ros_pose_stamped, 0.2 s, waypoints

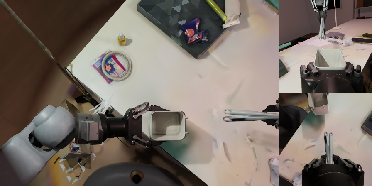R 386 -281 201, 1 19 -98, 100 -1 1, 19. L 347 -57 120, 14 -93 -33, -99 -10 -13, 77. Camera 304 30 882, 16 0 -99, 9 -100 2
right_pose: {position: {x: 0.3861, y: -0.2810, z: 0.2011}, orientation: {x: -0.708, y: -0.699, z: -0.070, w: 0.065}}
right_gripper: {position: 0.0194}
left_pose: {position: {x: 0.3471, y: -0.0569, z: 0.1196}, orientation: {x: 0.580, y: -0.575, z: 0.462, w: 0.346}}
left_gripper: {position: 0.0770}

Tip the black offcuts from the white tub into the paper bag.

right_pose: {position: {x: 0.3859, y: -0.2811, z: 0.2009}, orientation: {x: -0.708, y: -0.700, z: -0.070, w: 0.066}}
right_gripper: {position: 0.0000}
left_pose: {position: {x: 0.3576, y: -0.0784, z: 0.1082}, orientation: {x: 0.590, y: -0.567, z: 0.435, w: 0.376}}
left_gripper: {position: 0.0456}
